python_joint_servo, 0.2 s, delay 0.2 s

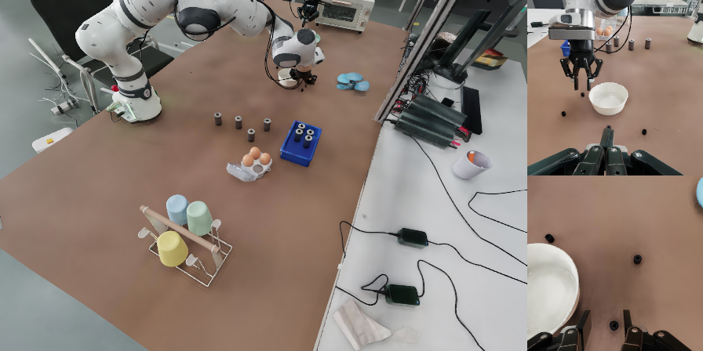R joints 13 58 33 -85 -1 152 -62, 557 26 42, -4 50 -86, 100 5 -2, 38. L joints -95 39 94 -149 -98 85 143, 421 308 201, 8 -86 -50, -100 -9 0, 0. Camera 832 -1083 769, -21 54 -82, 89 45 6
right.servo_j([0.230, 1.009, 0.580, -1.484, -0.017, 2.654, -1.088])
right.gripper.move(0.038)
left.servo_j([-1.651, 0.677, 1.642, -2.600, -1.704, 1.488, 2.504])
left.gripper.move(0.000)

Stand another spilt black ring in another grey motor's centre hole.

right.servo_j([0.244, 1.014, 0.562, -1.466, -0.019, 2.655, -1.083])
